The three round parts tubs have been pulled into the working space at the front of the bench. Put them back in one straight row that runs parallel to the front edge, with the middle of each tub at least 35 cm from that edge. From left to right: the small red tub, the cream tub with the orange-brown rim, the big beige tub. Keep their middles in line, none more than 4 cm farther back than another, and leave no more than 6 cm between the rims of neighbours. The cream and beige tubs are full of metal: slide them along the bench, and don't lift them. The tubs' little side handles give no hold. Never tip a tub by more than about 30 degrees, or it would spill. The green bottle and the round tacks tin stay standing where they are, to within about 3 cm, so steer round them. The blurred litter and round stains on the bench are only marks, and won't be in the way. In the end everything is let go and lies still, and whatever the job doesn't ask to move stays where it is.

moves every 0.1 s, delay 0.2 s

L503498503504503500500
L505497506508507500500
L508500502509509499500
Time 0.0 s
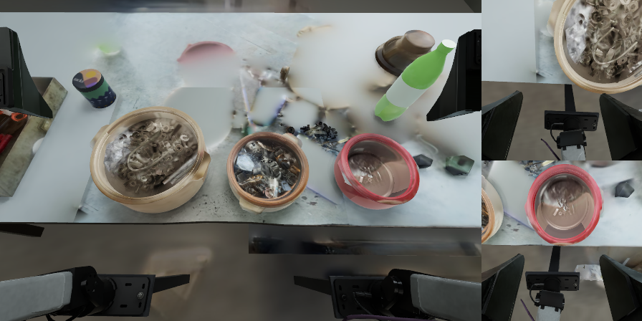C563 R589569307499589545600502499087 L412567309500588547600500501087

L510500496511511499500
L514505487512513499493
L515510482512514499493
L516518479512515500494
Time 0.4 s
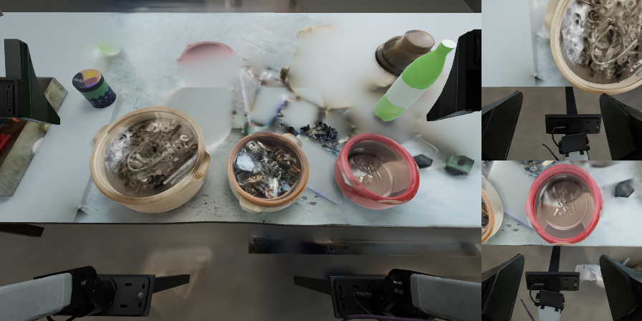C563 R589569307499589545600502499087 L413571308503587549600499495086

L517522480512516500500
L517528481512516500500
L518530482513517499500
L517533483513516499495
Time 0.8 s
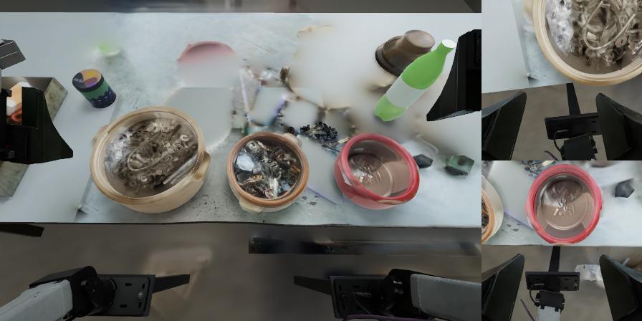C563 R589569307499589545600502499087 L419582296511584553598499481079

L517534485513516499495
L514532488512514499495
L513529491511512499500
L510522496510510500500
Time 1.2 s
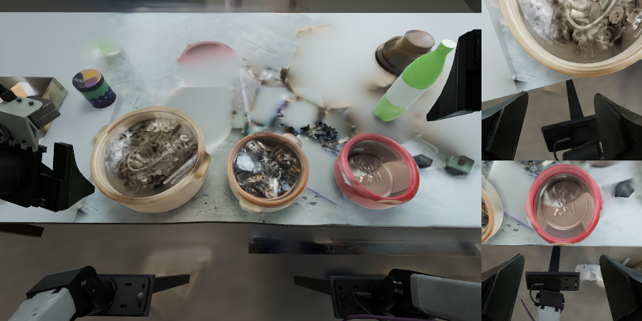C563 R589569307499589545600502499087 L423597287519581555595499469074

L509518498508509500500
L507511501507507499500
L507506502506506499500
L505501504506505499500
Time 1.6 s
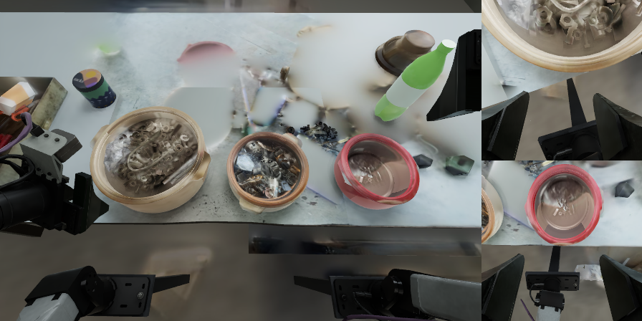C563 R589569307499589545600502499087 L425605283523579557593501463073

L504497504506504499500
L504498501503502499500
L502499498500500499500
L502499498
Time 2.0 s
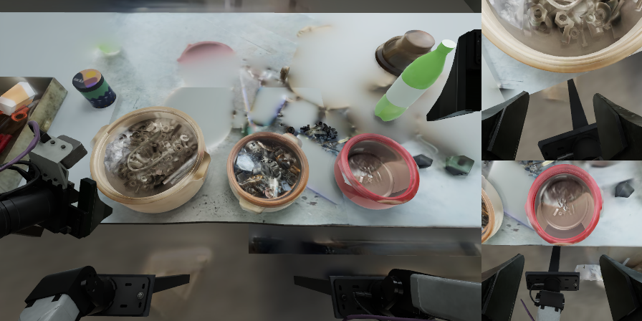C563 R589569307499589545600502499087 L426606283524578558592501461073

L502499498
L502499498
L502499498
L501499498
L501499498
L501499498
L502499498
L502500498
L502499498
L501499498
L501499498
L502499498
L501501505504500500500
L499504512508500501500
L498518512508499502500
L497529512508498502500
L497539512506496501500
L497542515506495501500
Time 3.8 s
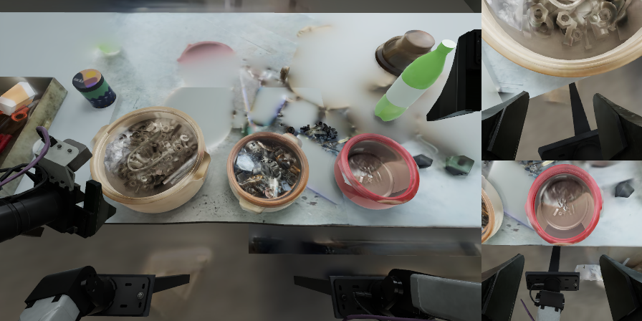C563 R589569307499589545600502499087 L425614284523577559592502462073

L503537518503497500500
L509531521500499499500
L510511527503501499500
L508498530507501499500
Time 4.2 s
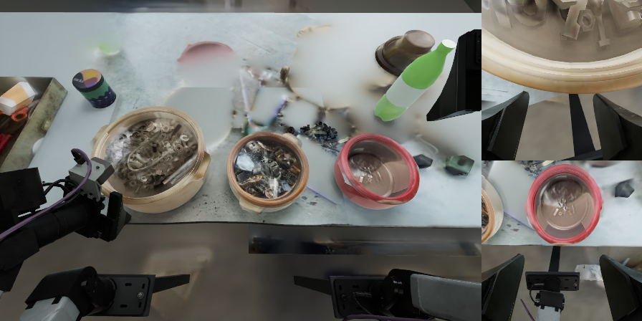C563 R589569307499589545600502499087 L427629284522580556593500463073

L508481534514501498500
L511471535518503496500
L512462542524504495500
L513455548528505494500
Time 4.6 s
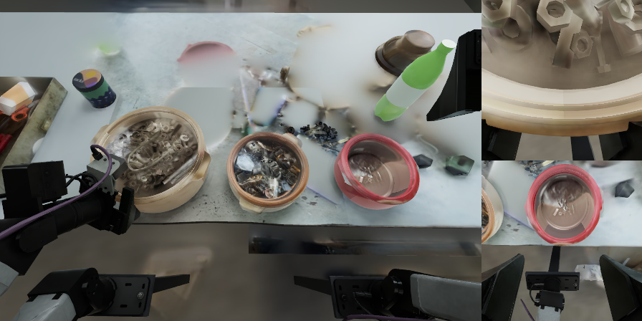C563 R589569307499589545600502499087 L429632287524581554592499461072

L514447555532505494500
L515439561536506493500
L516434567539507493500
L517431571540508493500
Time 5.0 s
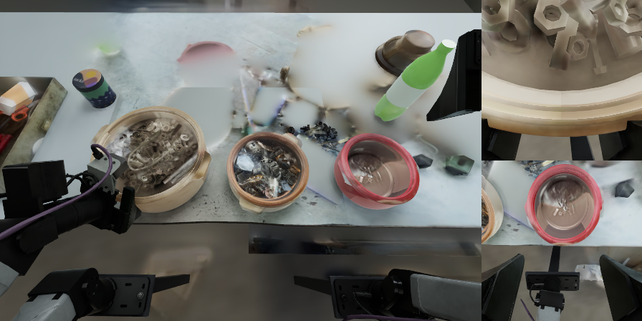C563 R589569307499589545600502499087 L429631288525580555592498461072

L518433572538508494500
L518433573538508494500
L520432575538509494500
L520431576538509494500
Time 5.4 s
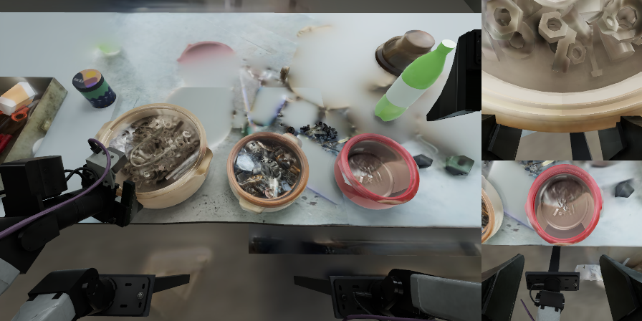C563 R589569307499589545600502499087 L431629293528575560591499459072

L523431578537511494500
L525431580538512494500
L527430583539513494500
L529430584539515494500
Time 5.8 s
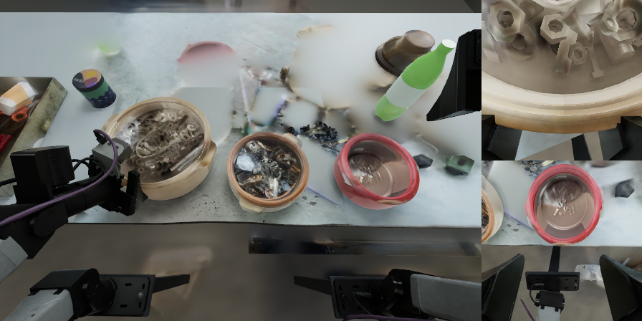C563 R589569307499589545600502499087 L432630299530573561590498457073

L531428584540517495500
L532428585541519495500
L534427585541520494500
L536426584542521494500
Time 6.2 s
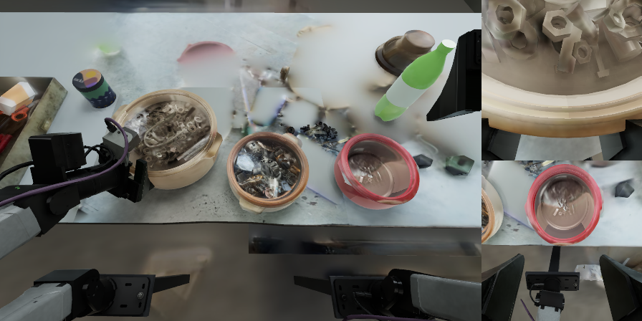C563 R589569307499589545600502499087 L435632309534572561588498453073

L538426584542522493500
L540425583542523492500
L543425581541524491500
L544425580541525490500
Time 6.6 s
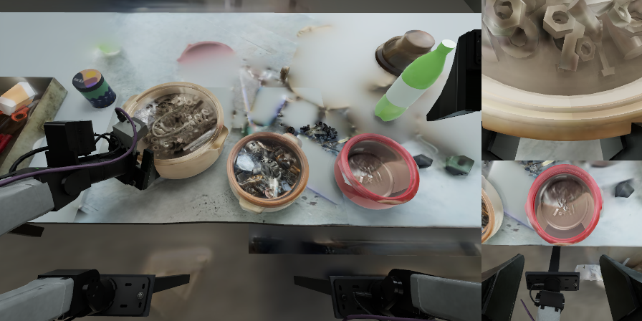C563 R589569307499589545600502499087 L438633317540570560585497447073

L546426578541527490500
L548427576540528490500
L550429573539529489500
L551432569537530489500
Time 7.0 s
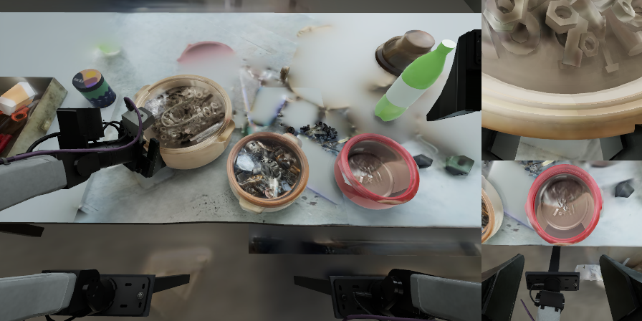C563 R589569307499589545600502499087 L441634327547566558580496440073

L553439561533531488500
L554446553529532487500
L556449548527533487500
L558451544525534486500
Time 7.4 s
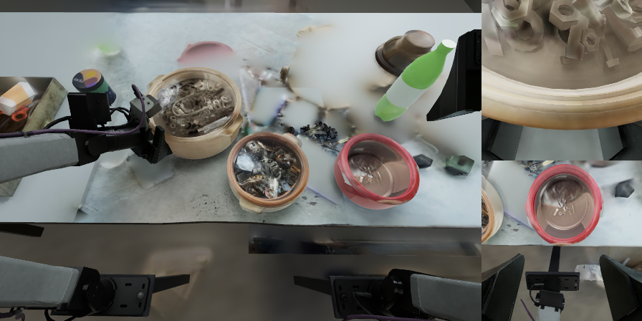C563 R589569307499589545600502499087 L445633337556561555572495431073

L560453541524535485500
L562455537523535484500
L564456532522536484500
L565458527520535483500
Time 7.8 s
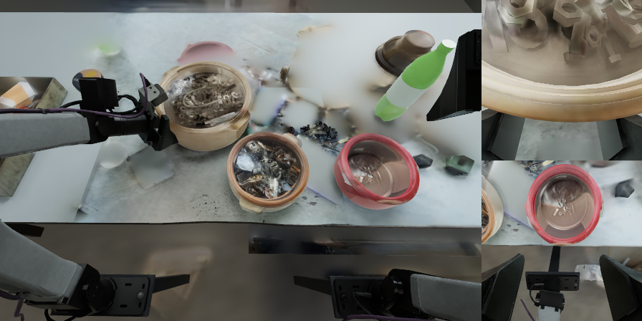C563 R589569307499589545600502499087 L450633347566557549562494422073

L567459523518535483500
L569461518517535483500
L571462514516535483500
L573463511515535482500
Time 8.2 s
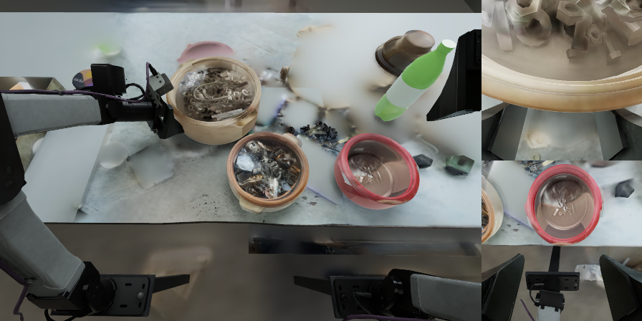C563 R589569307499589545600502499087 L454633355575552542552493415073

L574464508514534481500
L576466505513533481500
L574466501512531482500
L571467497512529483500
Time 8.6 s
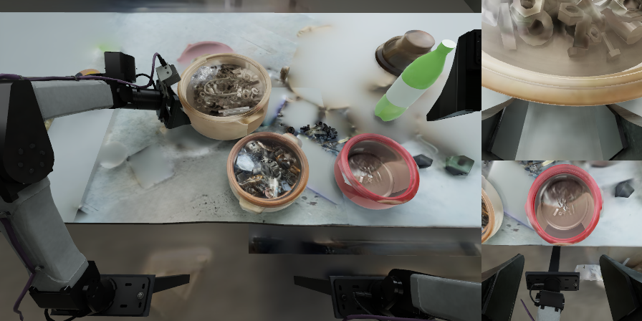C563 R589569307499589545600502499087 L460632364582547532539494408072

L565468492511527484500
L561469488510525484500
L557470485509523485500
L556471483508522485500
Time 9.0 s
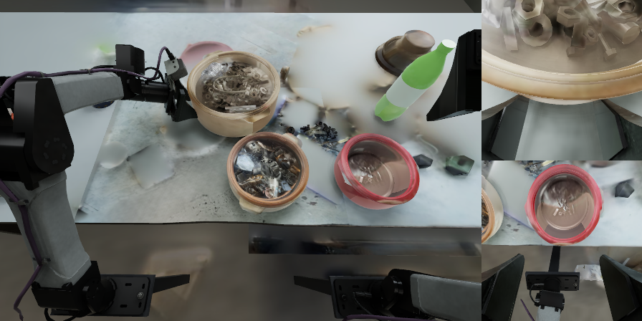C563 R589569307499589545600502499087 L465631368586544528532496406072

L534487488504514492500
L512503492500507498500
L501504492499505499500
L492504491498503499500
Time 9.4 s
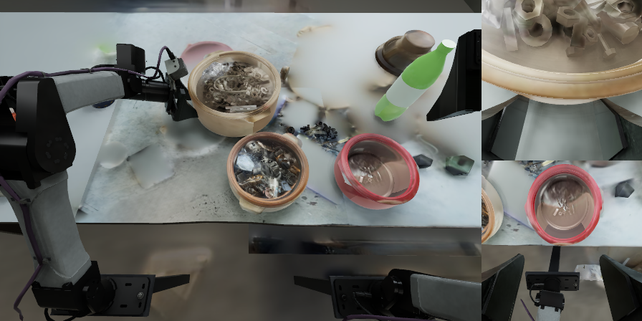C563 R589569307499589545600502499087 L465631368586544527532497405072

L489496491498502498500
L488488491499502497500
L490487492499502496500
L495487492499503496500
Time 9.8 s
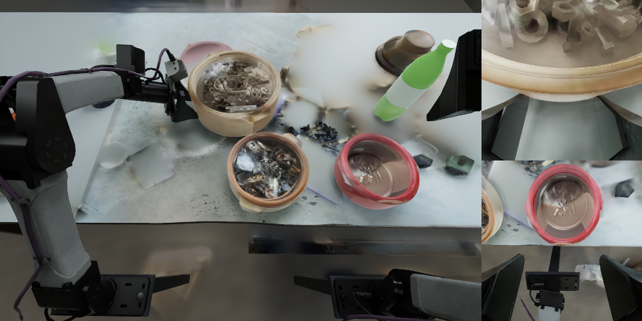C563 R589569307499589545600502499087 L464632367585545527531498405072

L503486494500504495500
L508485496501504495500
L507485497501504495500
L507486497501504495500
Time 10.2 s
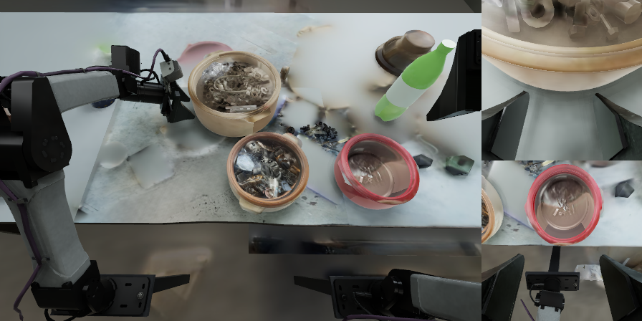C563 R589569307499589545600502499087 L461632367585544527531497405072

L506486498501503495500
L506486498501503496500
L505486498501503496500
L505486498501503496500
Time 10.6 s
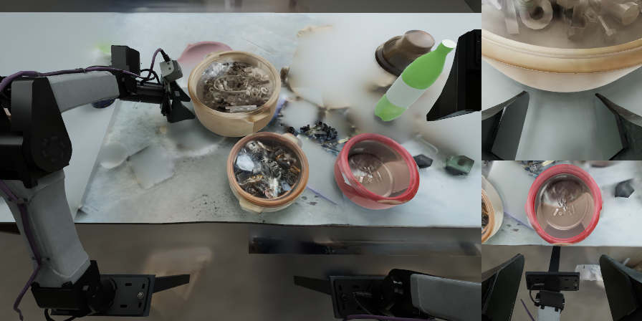C563 R589569307499589545600502499087 L461632367586544527531497405072

L505486498501503496500
L505486498501503496500
L505486498501503496500
L505486498501503496500
L505486498501503496500
L504487499501502496500
L503488500501502497500
L502490500
L501491501
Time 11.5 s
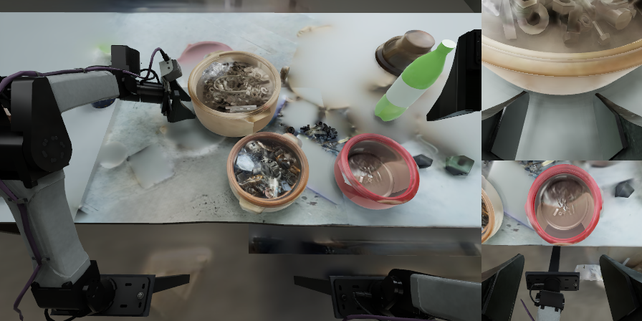C563 R589569307499589545600502499087 L462630366587542525529497404072

L501493500
L501494500
L501494500
L501494500
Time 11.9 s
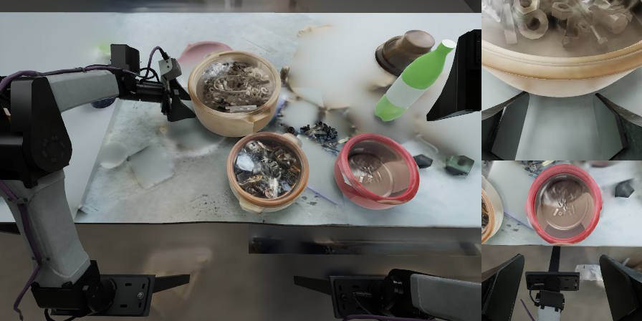C563 R589569307499589545600502499087 L463630366588541525528497404072

L500494500
L500494500
L500494500
L501494500
L501494500
L500495500
L500495500
L498490502504501495500
L497485504507502491500
L492491504506501489500
L485502503504498489500
L497509501501498493500
L513511502500499496500
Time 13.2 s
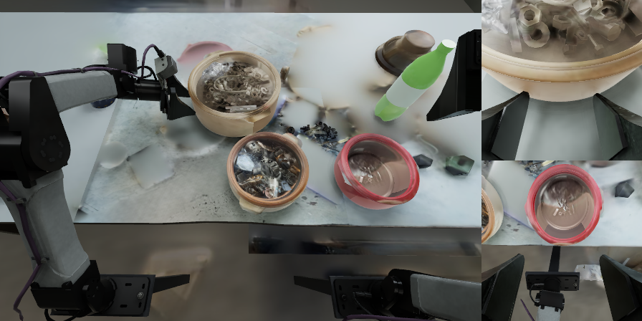C563 R589569307499589545600502499087 L462627367591532525527498404072

L521505503502502497500
L524504501502503497500
L524500497503506496500
L524496496503507495500
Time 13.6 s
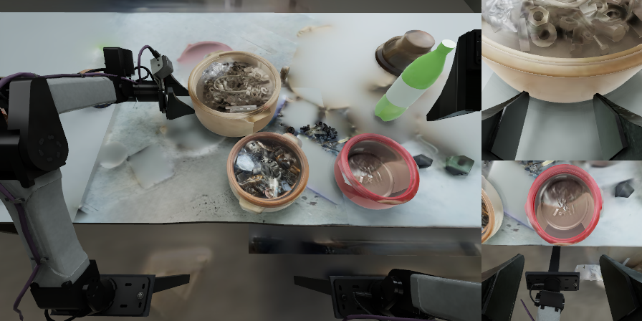C563 R589569307499589545600502499087 L464626368592528526527499404072

L529492493505509495500
L536487491507512494500
L544489488506515493500
L552490485506517493500
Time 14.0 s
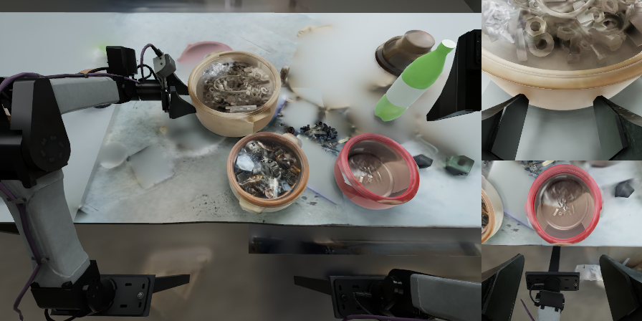C563 R589569307499589545600502499087 L464626369593528526527498404072

L556492483503518493500
L560495482500519493500
L567495483500521492500
L572496483501523492500
L577497482502524492500
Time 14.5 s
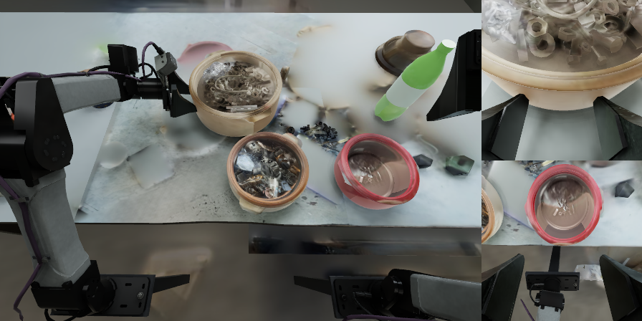C563 R589569307499589545600502499087 L466625370593528525527497404072

L580497481502525492500
L581498479502525492500
L582499477501524492500
L582500474499523492500
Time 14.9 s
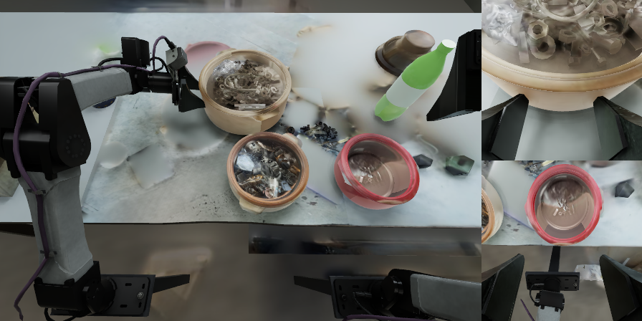C563 R589569307499589545600502499087 L474625374595527518519497402073

L582500472497523492500
L582501472496522492500
L582501470496521493500
L582502470497519494500
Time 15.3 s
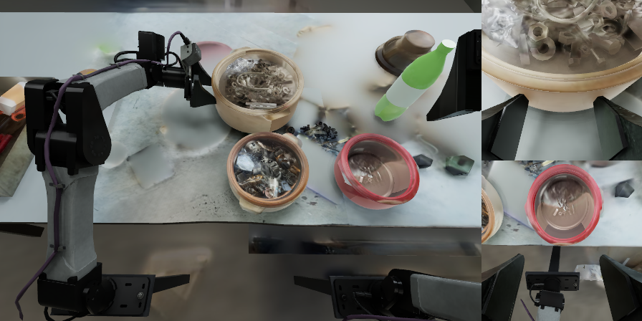C563 R589569307499589545600502499087 L484624377596526512512498401073

L582504471498518495500
L584502474502516495500
L585500478506515495500
L585500476507514495500
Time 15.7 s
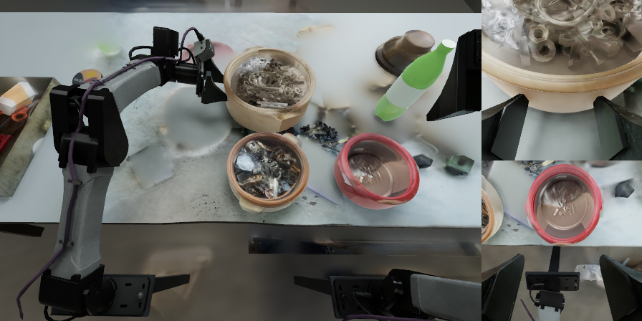C563 R589569307499589545600502499087 L492623379597525508509498400073

L586499474507514494500
L585498472507513494500
L585498471506512494500
L585501469505511494500
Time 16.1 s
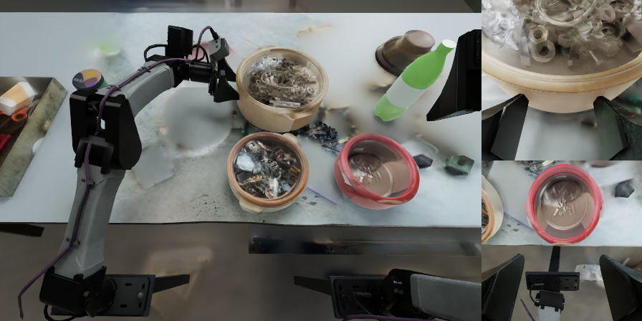C563 R589569307499589545600502499087 L502623379597525508508500400073

L584504467504510494500
L584503466505509494500
L584502465505508494500
L584502464505507494500
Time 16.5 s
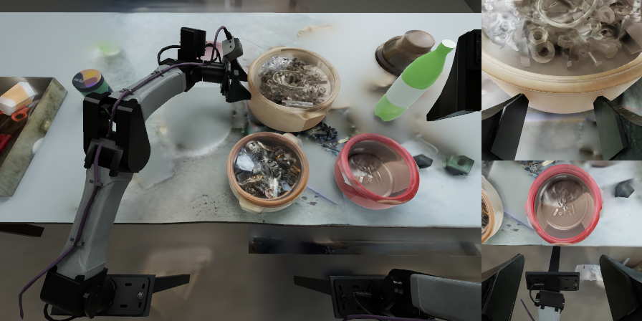C563 R589569307499589545600502499087 L511623379597524510510500401073

L583502463505507495500
L582503462505506495500
L581504462505506495500
L581500462506506494500
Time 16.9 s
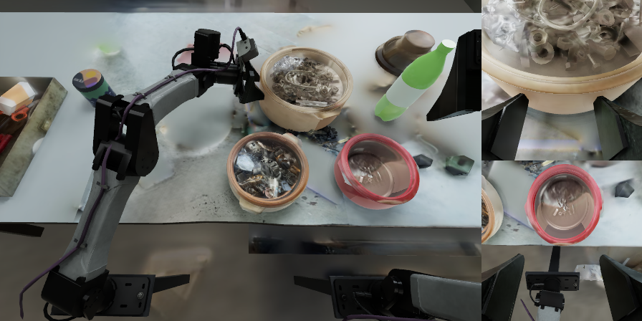C563 R589569307499589545600502499087 L519622378596523514514501401073

L500500500500500500500
L500500500
L503501497
L503501497
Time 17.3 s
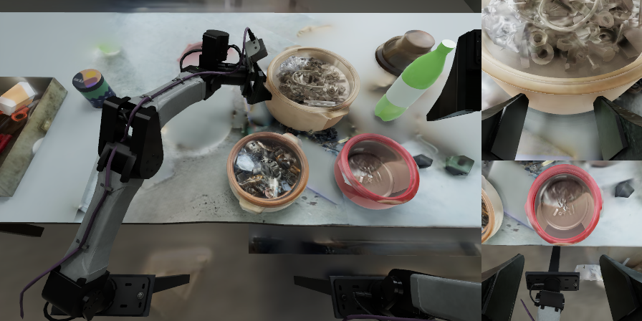C563 R589569307499589545600502499087 L524622378596523516516500401073

L499498496503503499500
L496495495506506497500
L489519494499505500500
L483542491491504503500
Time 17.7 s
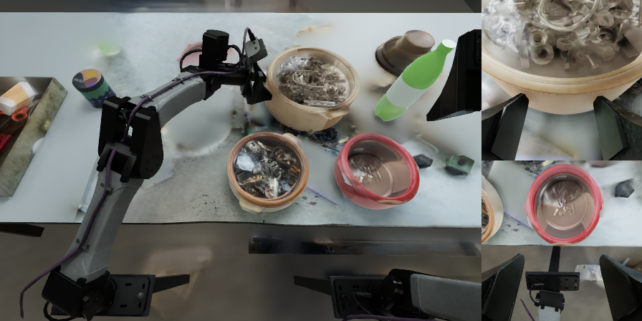C563 R589569307499589545600502499087 L523622378596523515515502401073

L497538493490501504500
L509533498491498504500
L514529500494498503500
L513524501495498502500
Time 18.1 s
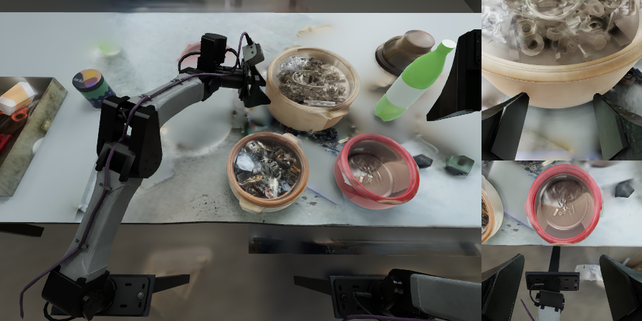C563 R589569307499589545600502499087 L522625375597524510511498401073

L518515494498501500500
L525508489501505498500
L531502486505507496500
L537497483508508494500
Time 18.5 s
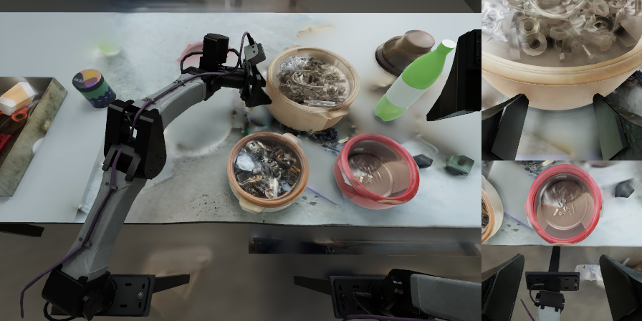C563 R589569307499589545600502499087 L523625376597524510511496401072

L543493478509510494500
L548490474510511493500
L555492470510512493500
L562495466509512493500
L564502465506510496500
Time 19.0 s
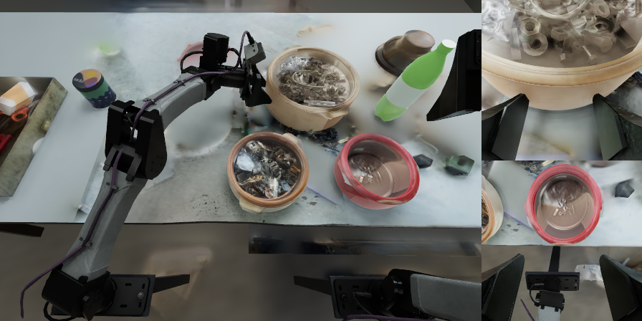C563 R589569307499589545600502499087 L523625376597524510512494401072

L566509465503508499500
L571508463504509498500
L575507460505510497500
L571507458504512497500
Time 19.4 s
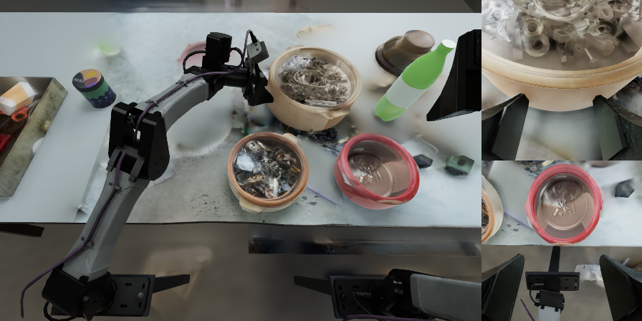C563 R589569307499589545600502499087 L526625377596525513515495401072

L566508456502513497500
L562507457502513497500
L558506457502512497500
L556506457502512496500
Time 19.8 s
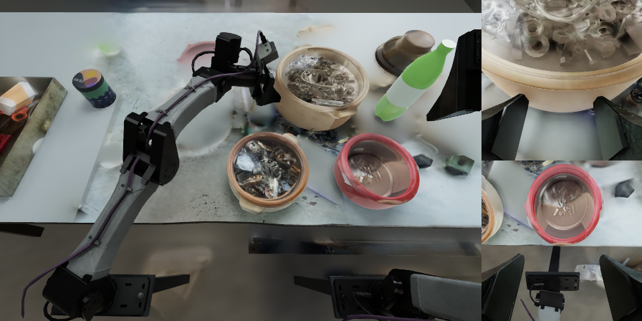C563 R589569307499589545600502499087 L532625378596525515516498401072

L556506457503512496500
L559505456503512496500
L562504455504512495500
L562504454504512495500
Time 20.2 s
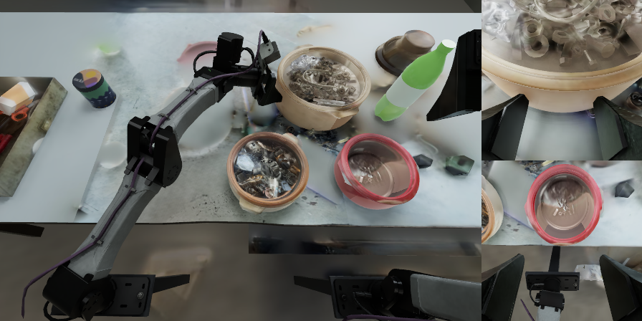C563 R589569307499589545600502499087 L532625378596524515516498401072

L563503454504512495500
L561503454504512496500
L559503454504512496500
L538514470501507499500
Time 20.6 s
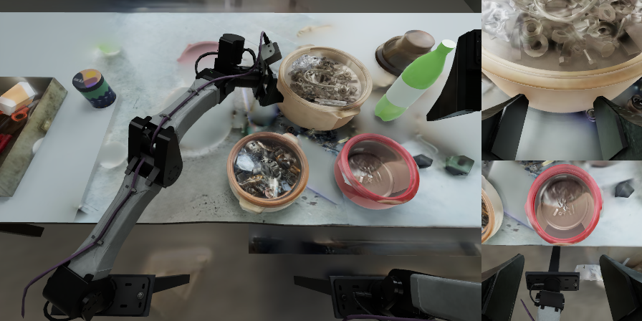C563 R589569307499589545600502499087 L533625378596524515516498401072

L517526486498502503500
L509510497504501500500
L502492508511501497500
L494490501508503498500
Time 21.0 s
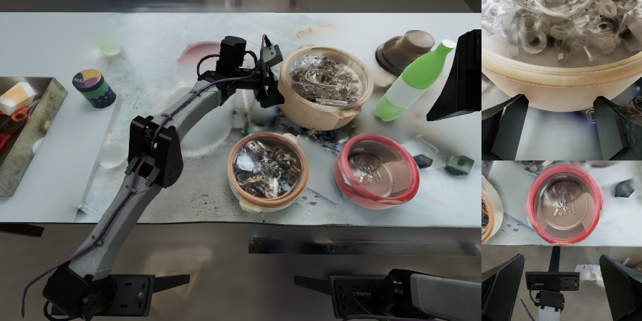C563 R589569307499589545600502499087 L534626378596524516517498401072

L485488494505505498500
L479482492502504499500
L477464497504501498500
L479455506507499497500
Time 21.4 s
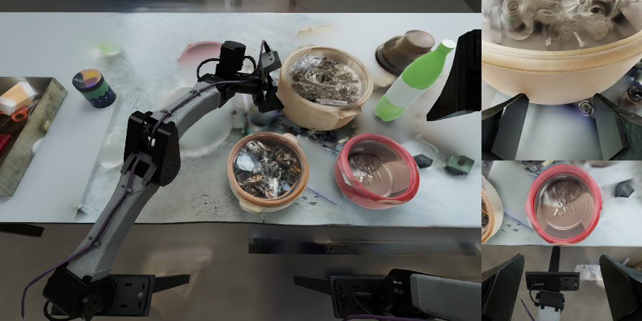C563 R589569307499589545600502499087 L532630374596526511512495401072

L482458507507498498500
L489472506506499498500
L494489502503499500500
L498501503501498501500
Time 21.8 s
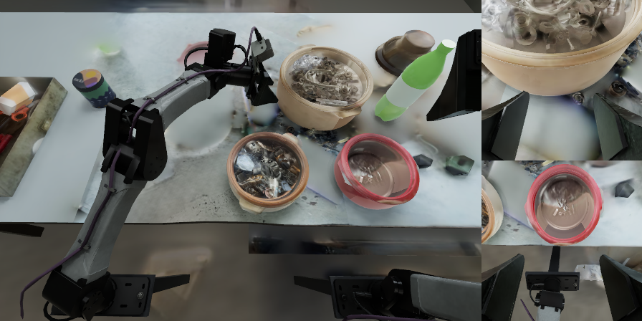C563 R589569307499589545600502499087 L527619373596524510512496401072

L499504505500496501500
L499504505501496501500
L499504505501496501500
L499504506501496501500
L498503506501496501500
L498503506501496501500
L498503506501496501500
L499503506501496501500
L499503506501496501500
L499503506501496501500
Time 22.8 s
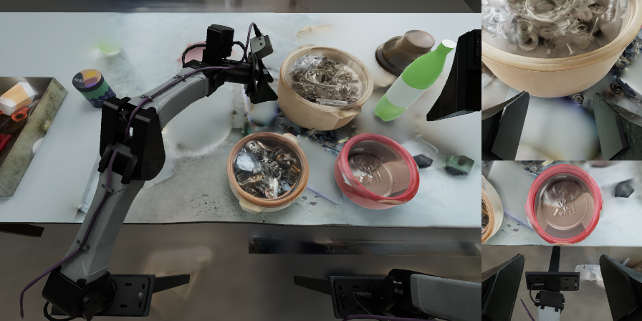C563 R589569307499589545600502499087 L527618374596524510511497401072

L499503505501497501500
L498503505501497500500
L499502505501497500500
L499503505501497500500
